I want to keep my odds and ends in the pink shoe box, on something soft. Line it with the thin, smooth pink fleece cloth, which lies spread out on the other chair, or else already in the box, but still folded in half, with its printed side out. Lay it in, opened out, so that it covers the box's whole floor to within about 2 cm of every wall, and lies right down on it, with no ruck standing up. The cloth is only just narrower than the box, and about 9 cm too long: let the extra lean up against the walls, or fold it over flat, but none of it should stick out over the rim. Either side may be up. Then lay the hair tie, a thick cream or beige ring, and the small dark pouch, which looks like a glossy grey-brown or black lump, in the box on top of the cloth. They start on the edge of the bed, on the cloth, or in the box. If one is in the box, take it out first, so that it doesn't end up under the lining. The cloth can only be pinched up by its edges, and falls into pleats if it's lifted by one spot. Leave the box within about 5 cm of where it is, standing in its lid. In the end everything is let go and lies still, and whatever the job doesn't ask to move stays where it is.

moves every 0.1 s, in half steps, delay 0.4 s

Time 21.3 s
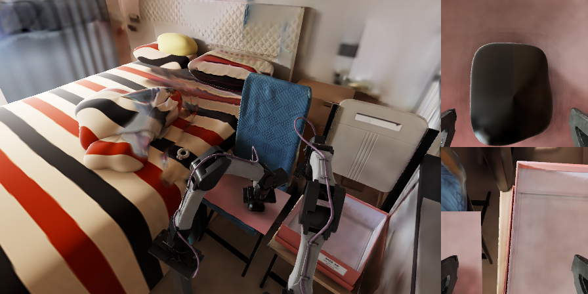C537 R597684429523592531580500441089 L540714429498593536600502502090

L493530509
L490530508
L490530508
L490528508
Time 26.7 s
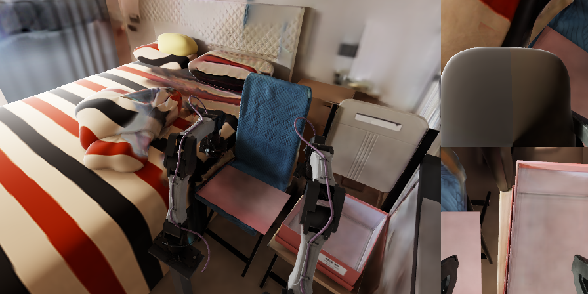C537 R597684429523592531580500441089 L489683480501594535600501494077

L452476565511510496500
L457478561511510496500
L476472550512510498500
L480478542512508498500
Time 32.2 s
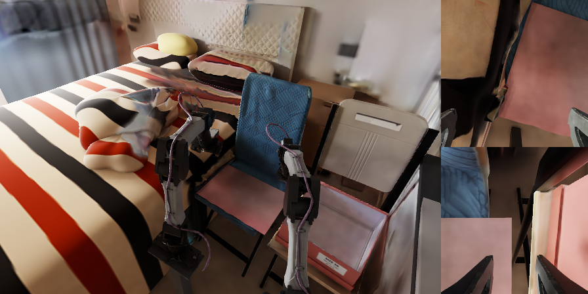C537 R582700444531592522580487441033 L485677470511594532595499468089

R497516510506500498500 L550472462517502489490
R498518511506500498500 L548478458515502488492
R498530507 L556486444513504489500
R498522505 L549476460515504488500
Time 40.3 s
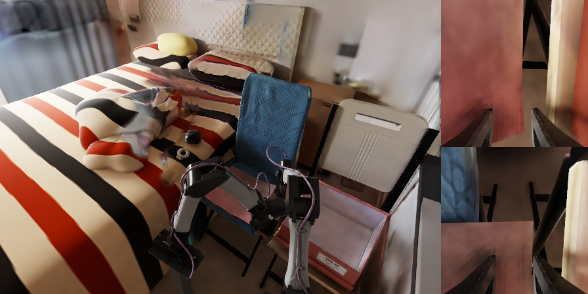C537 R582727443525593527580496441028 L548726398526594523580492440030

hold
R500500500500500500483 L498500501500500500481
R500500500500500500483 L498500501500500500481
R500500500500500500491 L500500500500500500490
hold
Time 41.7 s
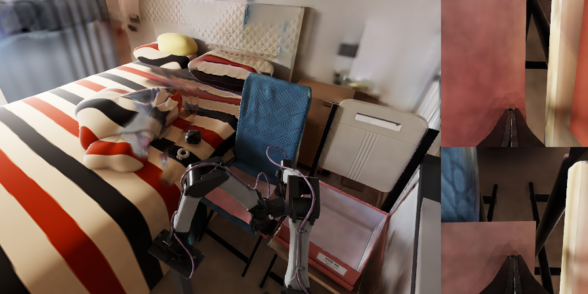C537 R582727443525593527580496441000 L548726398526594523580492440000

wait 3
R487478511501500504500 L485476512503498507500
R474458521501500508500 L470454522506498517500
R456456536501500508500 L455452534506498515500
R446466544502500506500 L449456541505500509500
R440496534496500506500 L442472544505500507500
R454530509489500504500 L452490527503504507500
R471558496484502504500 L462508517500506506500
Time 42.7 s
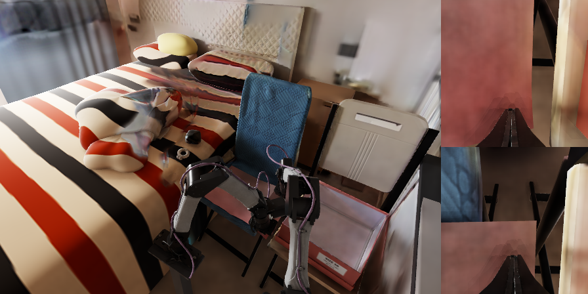C537 R581724444524593528580497440000 L546724399522594524580496441000

R478564493484504504500 L471514513501506504500
R481558501488504502500 L475514514
R479550508492502501500 L485508512
R482544505492502501500 L497504510500504496500
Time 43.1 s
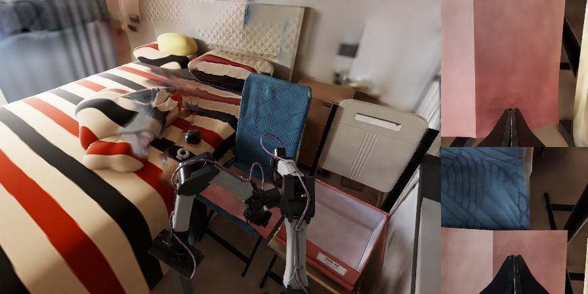C537 R574716452523591534581501442000 L540720405520594527582499442000

R490544502494502500500 L500506506500504496500
R496548500494502500500 L501508504500504496500
R496552500493502498500 L501514502
R497554497493502498500 L499514503
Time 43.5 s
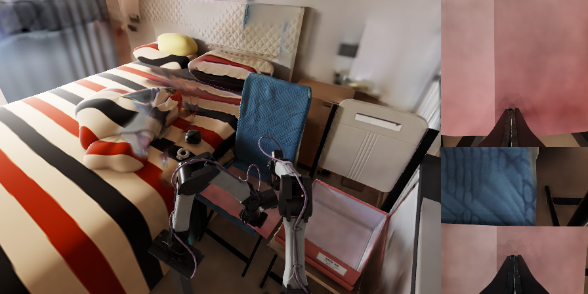C537 R572720452522593531581501441000 L536723406517595526581502442000

R496552495491502499500 L499512503
R496548495491502499500 L498512501
R496546495491502499500 L496512500
R496544495491502499500 L494512500
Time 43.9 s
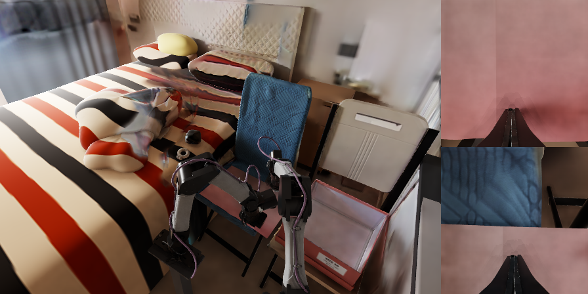C537 R571721452522593531581501441000 L536724407518595527581501441000

R496542495493500498500 L494512500
R497532497 L492512501
R498516501 L494510500
R499506503 L495508498
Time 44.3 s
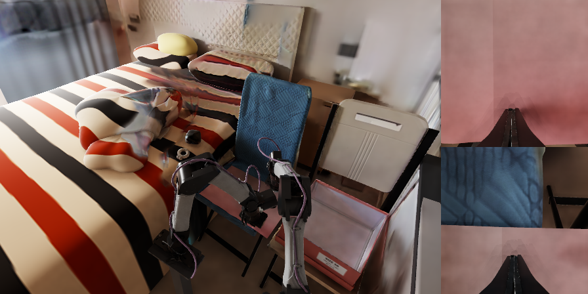C537 R571722452522593531580501441000 L537724407520594527581500441000

R500506500 L499506496
R500506500 L499504496
R500506500 L499504496
R500506500 L499504496
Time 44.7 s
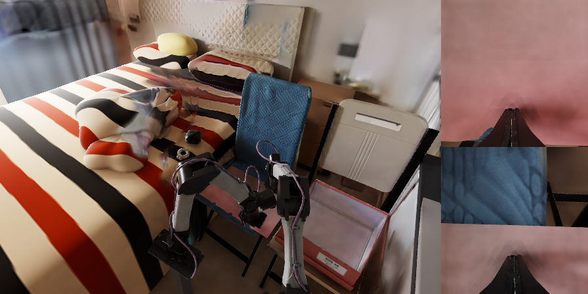C537 R571726452522593528580499440000 L536725407519594527581500441000

R500506500 L499504498
R500506500 L497504499
R500504500
R500504500
R500504500
R500504500
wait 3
R490504506 L491502504
R482502514 L482502509
R472502517 L475500514
R463504516 L470500518
R461504509494500502500 L466500522
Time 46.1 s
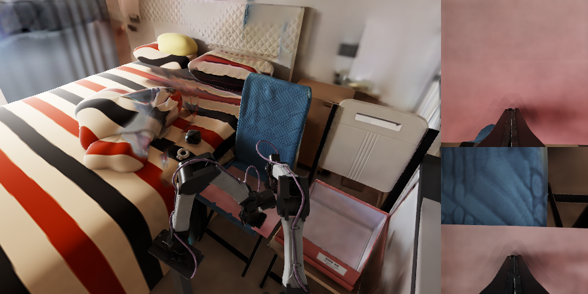C537 R571727452523593528580499440000 L536725407520594527580500440000

R457504506493500505500 L459500522502498506500
R471482492491500505514 L466478513503498507514
R486460480491500505506 L474454504504498509506
R517462455491500504512 L502458482504498509511
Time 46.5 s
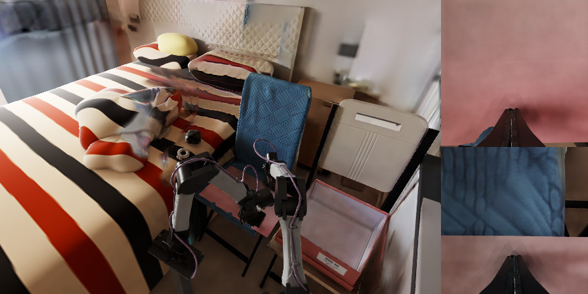C537 R569726457524592531580499440000 L536726409523594525580496440000

R539466446493500503506 L532460473504498505506
R551466442494500502507 L555464470506498498507
R545466455 L545474478506498498500
R543466462498500501512 L535480486506494498512
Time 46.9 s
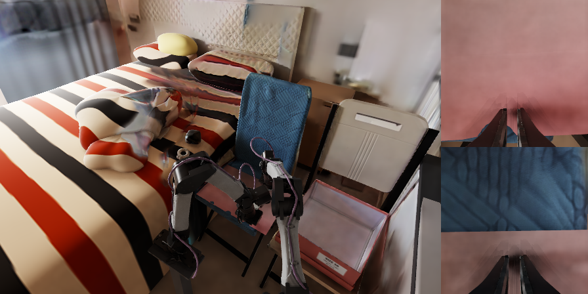C537 R565726458523593530580499441008 L532725410520595524580498440008

R536466467500498500512 L533478492507492497512
R536466465500498500507 L541474489509494495506
R534466466 L541474489508496493500
R533466468 L536474493508496493500
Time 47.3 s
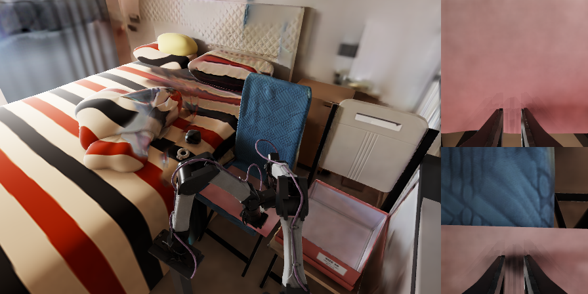C537 R570726453522594528580499440016 L537724405518596523579500439017

R529466470 L533474496508494493500
R527466470 L533474496508494493500
R527466470 L532474494506496493500
R528468468 L532474494507496495500
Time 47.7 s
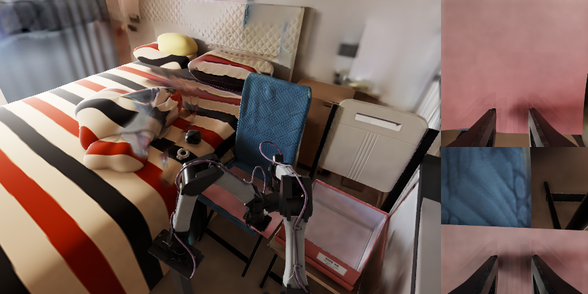C537 R573726450521593529580500440025 L540724402517596523579501439025

R525468471 L529472497507496495500
R522468472 L523472500506496493500
R517468476 L519474504508496493500
R515468477 L517474504508496493500
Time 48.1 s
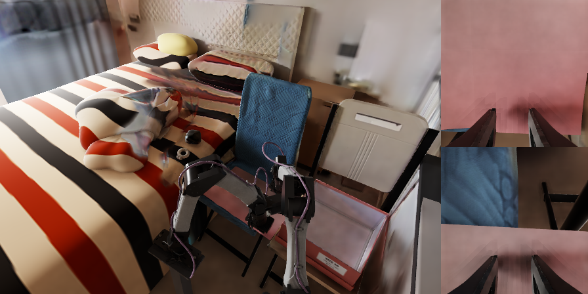C537 R575726449521593529580501440025 L542724401517596523580500440025

R515466477 L517474504508496493500
R515466477 L517474504508498493500
R512468480 L516474502506498493500
R505470492 L514478503504498494500
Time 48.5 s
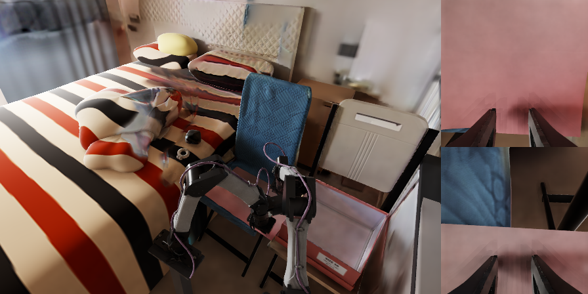C537 R577726448521593529580501440025 L544724400517596523580501440025

R498472505 L510482503
R495480510 L505486502
R497490508 L502490499
R498496507 L504490499
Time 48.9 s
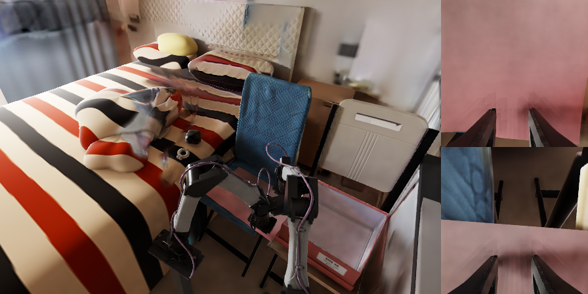C537 R579725444521594526580498440025 L545723400517595526580501441025

R500496506 L504494499
R500496506 L502496499
R500496506
R500496506
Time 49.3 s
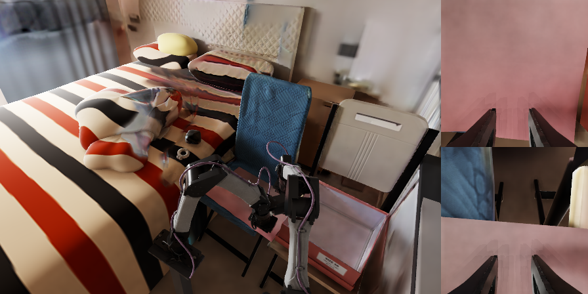C537 R579723444521594527580499440025 L545722401518595527581501441025

R500496506
R500496506
R500496506
R502496506
R500496504
R501498504
R500498504
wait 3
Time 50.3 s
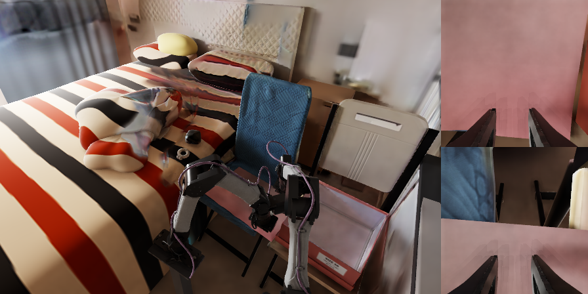C537 R579723444522594527580499440025 L546721401519594527581500441025

R499504498
R499504498
R478504504 L486500520
R461502511497498499500 L475500535
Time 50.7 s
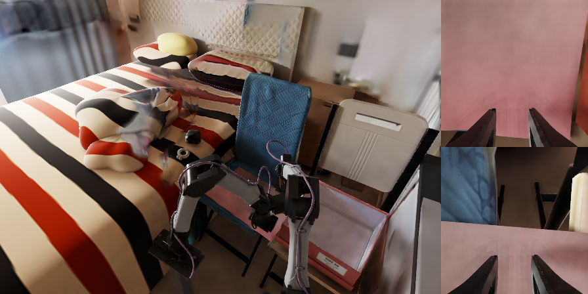C537 R580722445522593528580499440025 L546721400519594527581500441025

R454502514 L470500539
R452516508 L469510542
R464536497490502502500 L476516533
R475550490486504503500 L480520527
R481552490485504501500 L483518524500506500500
R487550488487504501500 L491512516
R492552484487502501500 L495514510
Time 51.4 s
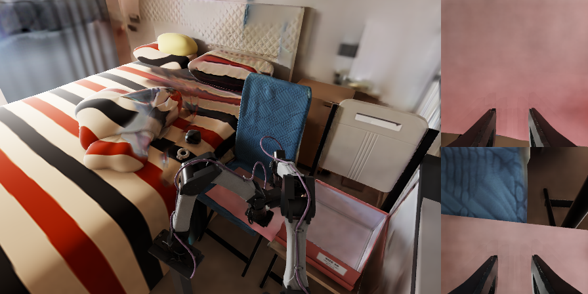C537 R573717450522592533582501442025 L542720406519594527582500442025

R495554482487502501500 L500518506
R498560484487502501500 L498524505
R498566484487502501500 L496528506
R498568484488502502500 L496530506
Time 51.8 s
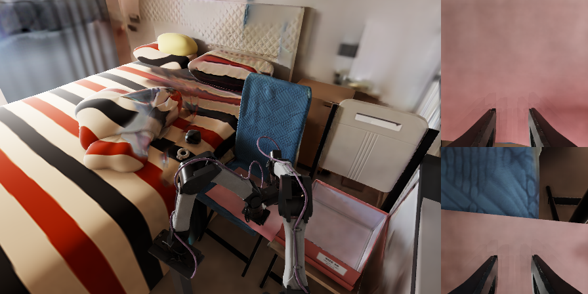C537 R570719451522592532581501441025 L539722409518595527581501441025

R498562484490502502500 L496528506
R497556482490502502500 L493526505
R497554482487502501500 L491526504
R497550482487502501500 L489526504
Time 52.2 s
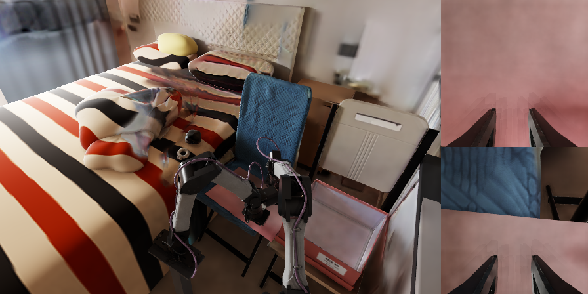C537 R570720451522592532581501441025 L540722409520594527580500440025

R497550482487502501500 L489526504
R498544484490500502500 L491526504
R497528486494500500500 L490524502
R497512493 L494518500
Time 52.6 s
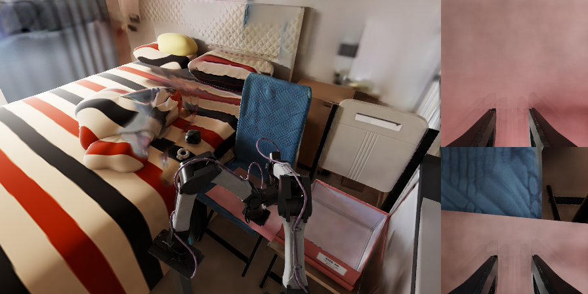C537 R570721451522592531581501441025 L541723409522594527580499440025

R498506494 L498508501
R498506494 L498506501
R498506494 L497506499
R498506494 L497504499
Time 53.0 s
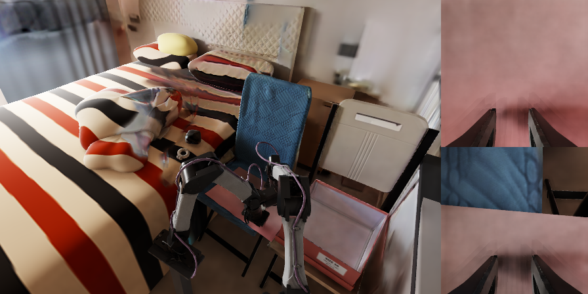C537 R570726449522593528580499440025 L540725409520594527580500440025

R498506494 L497504499
R498506494 L497504499
R498506494 L497504499
R498506494 L497504499
R498506494 L497504499
R498506494
R482506505 L486502508
R470506516 L476502516
R456504525 L464502524
R446506532 L454502531
R444508528495498504500 L447504529502500506500
R448508522493500505500 L444504528501500508500
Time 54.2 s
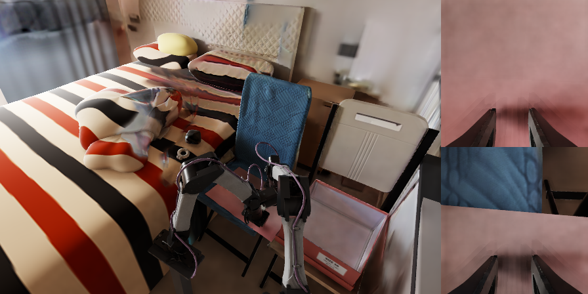C537 R570726449523593528580498440025 L540725410521594526580499440025

R451508519493500503500 L442504527502500510500
R456510513493500503500 L440504523501500513500
R467510504491500504500 L446504515501500513500
R481510495490500502500 L455504506501500513500
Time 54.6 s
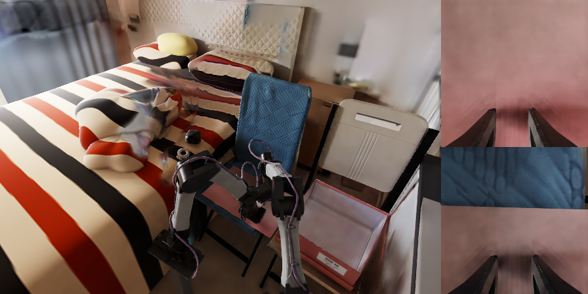C537 R562726456523592530580499441025 L537725414525593526580496440025

R491510487490500502500 L463504499499500513500
R494510485492500501500 L467504498499500513500
R495510487493500503500 L467504498498498511500
R495510487492500501500 L467504498498498511500
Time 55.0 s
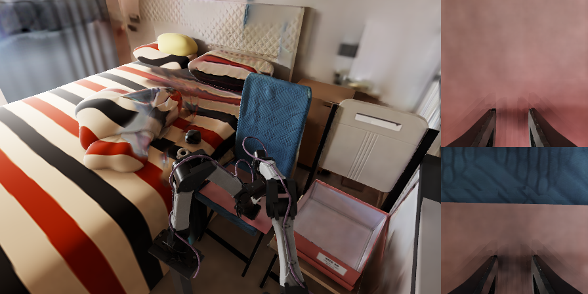C537 R557726461523592531580500441025 L533725418526593527580496440025

R494510485492498501500 L467504498498498511500
R496508489494498502500 L466504496499498513500
R496508489494498502500 L467504498501498513500
R496508491494498502500 L467504498501498513500
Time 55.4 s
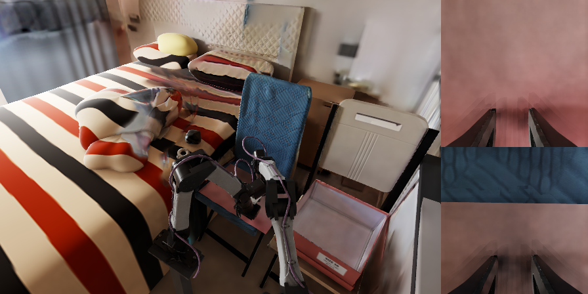C537 R556726461523592530580500440025 L533725418526593527579496439025

R496508491494498502500 L467504498501498513500
R496508491 L467504498501496513500
R497506493 L467504498501496513500
R497506493 L467504498501496513500
R498506494 L467504498501496513500
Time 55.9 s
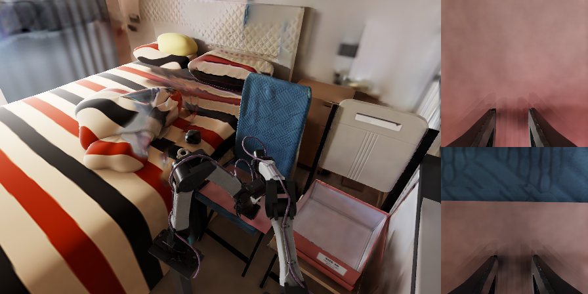C537 R556726460523593530580499440025 L533725418526593527579496439025

R498506494 L467504498501496513500
R499506496 L467504498501496513500
R499506496 L467504498501496513500
R499506498 L467504498501496513500
R499504498 L467504498499496513500
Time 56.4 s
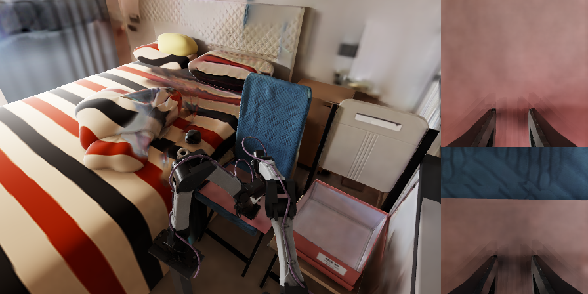C537 R556726460523593529580499440025 L533725418526593527579496439025

R499504498 L467504498499496513500
R499504498 L467504498501496513500
R499504498 L467504498501496513500
R499504498 L467504498500498511500
R499504498 L469504497500498511500
R499504498 L469504497498498511500
L469504497499498513500
L469504497499498513500
R500480500 L471502496498498511500
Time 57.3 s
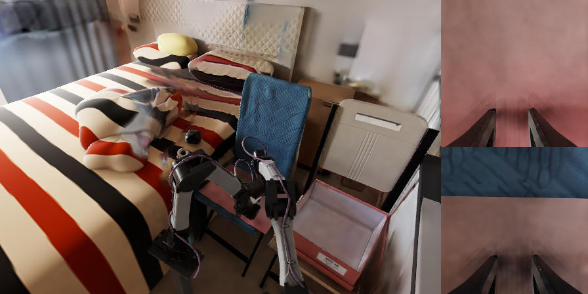C537 R556727460523593528580499440025 L533725418526593527579496439025

R500456500 L471502496498498511500
R500432500 L471502496498498511500
R501412502504500499500 L469504497499498513500
R532414499510502498500 L471504496499498513500
R563420497518502495500 L471504496499498513500
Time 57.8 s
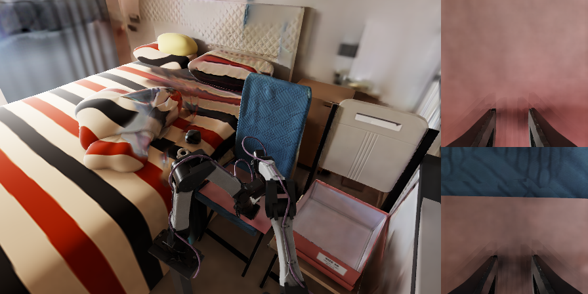C537 R556726459522594527580498440025 L533725418526593527579496439025

R573424500522502496500 L469504497499498513500
R591412503526504496500 L471504496498498511500
R601414512532504494500 L471504496498498511500
R591414521534502493500 L473504496498498511500
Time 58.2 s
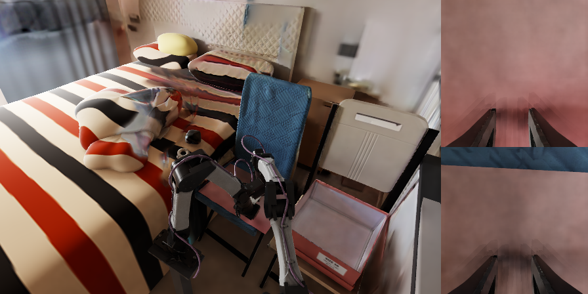C537 R554726454520596518581494442026 L533725418526593527579496439025

R588412524536500493500 L473504496498498511500
R581412531536500493500 L473504496498498511500
R576412531536500493500 L473504496498498511500
R571410535535502491500 L473504496498498511500
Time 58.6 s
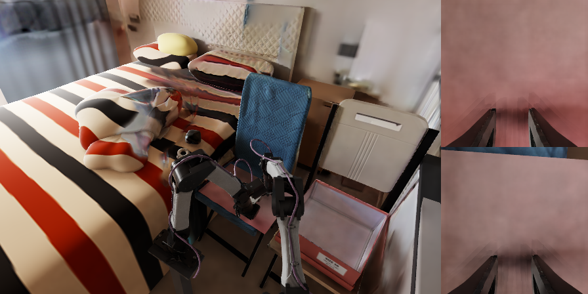C537 R564726444519597512581492442026 L532725418525593527579496439025

R560410539535502491500 L474504495498498511500
R551416543534502489500 L474504495498498511500
R547420544534500489500 L474504495498498511500
R549424543534502489500 L474504495498498511500
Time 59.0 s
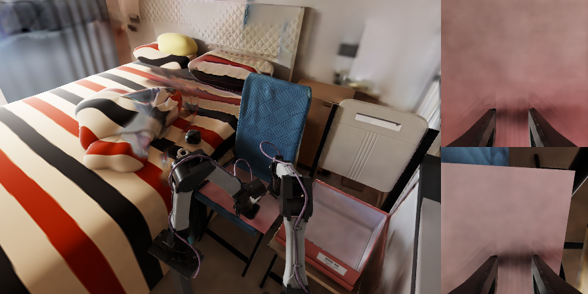C537 R572726440518598513581493442026 L532725418525593527579496439025

R553428542534504489500 L474504495498498511500
R556430539532504488500 L474504495498498511500
R559434537531506486500 L474504495498498511500
R563436536528506485500 L474504495498498511500
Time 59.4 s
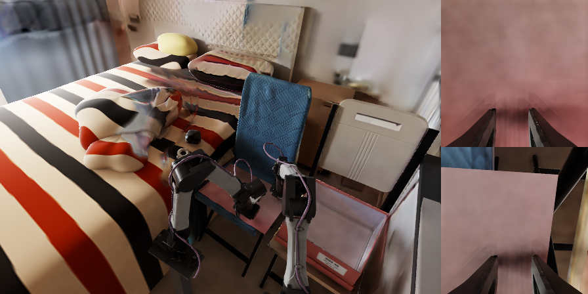C537 R574726439517598514581494442026 L532725418525593527579496439025

R561434536528506483500 L474504495498498511500
R561434536528508483500 L474504495498498511500
R561434536528508483500 L474504495498498511500
R560434535528508483500 L474504495497498510500
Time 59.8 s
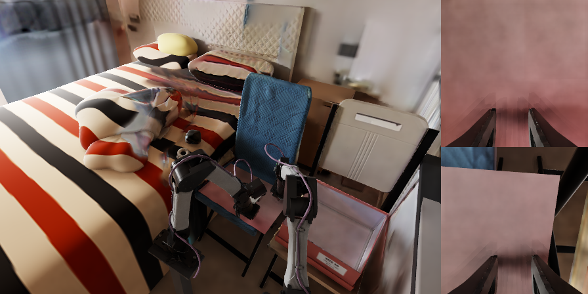C537 R575727439514598517582498443026 L532725418525593527579496439025

R560432535525508482500 L476504494497498510500
R561432536525510482500 L476504494497498510500
R559436535525510482500 L476504494497498510500
R552440536523508482500 L478504493497498510500
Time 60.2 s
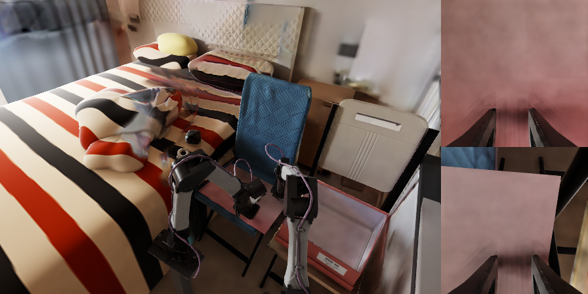C537 R575727439513598518583499444026 L532725418525593527579497439025

R524450534520502490500 L480504493497498508500
R487468527512496498500 L484504493498500505500
R469488519506494504500 L487504494
R470498511502494506500 L489504494
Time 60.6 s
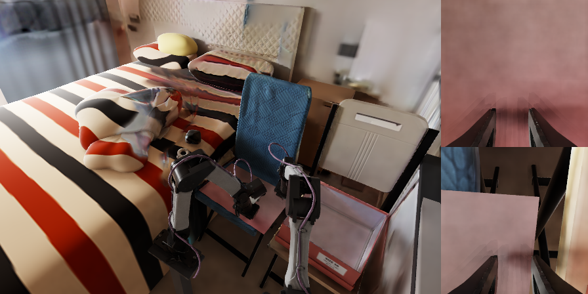C537 R582724440519596521580497440026 L531725419523593528580498440025

R481500507502496506500 L489504494
R491500504 L491504493
R496500501 L491504493
L491504493
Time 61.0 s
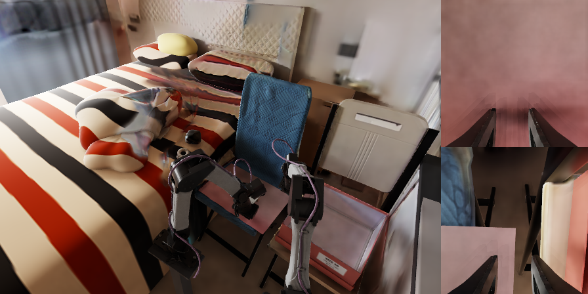C537 R585719443524593526579497439026 L530725419522593528580499440025

L491504493
L491504493
L491502493
L491504493
